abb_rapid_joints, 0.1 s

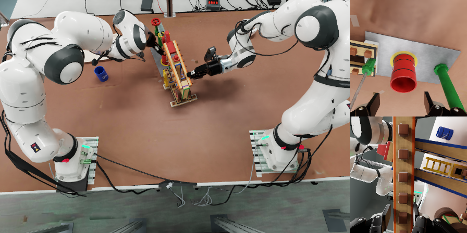R joints 9 26 15 -135 93 99 -85, 322 -80 189, -30 95 0, 23 7 -97, 40. L joints -51 29 11 -111 -54 163 -115, 556 61 135, 26 -43 -86, 85 52 0, 73. Camera -257 11 1030, 39 -1 -92, -5 -100 -1
T_ROB_R: MoveAbsJ [9.2,25.9,15.5,-134.9,92.7,98.6,-85.0], vmax, fine, tool0;
T_ROB_R: g_MoveTo 40.4;
T_ROB_L: MoveAbsJ [-50.9,29.0,11.5,-110.9,-54.3,162.7,-114.7], vmax, fine, tool0;
T_ROB_L: g_MoveTo 73.2;

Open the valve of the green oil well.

T_ROB_R: MoveAbsJ [10.0,26.0,15.4,-134.9,94.0,99.4,-85.4], vmax, fine, tool0;
T_ROB_L: g_MoveTo 73.0;
